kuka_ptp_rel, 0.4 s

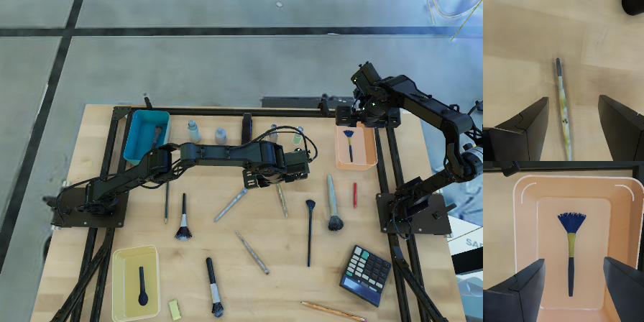R joints -62 86 60 -56 4 28, 258 -342 116, 16 -1 -99, -2 -100 0, 43. L joints 8 143 128 -60 -10 -90, 91 -83 65, 20 -24 -95, 12 -96 26, 36. Camera -297 22 1046, 41 1 -91, 2 -100 0

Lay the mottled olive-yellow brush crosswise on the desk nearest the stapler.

R: GRIP(43.5)
L: PTP_REL {A1 1.81, A2 -1.32, A3 0.09, A4 -0.37, A5 15.09, A6 -3.10}
L: GRIP(36.3)
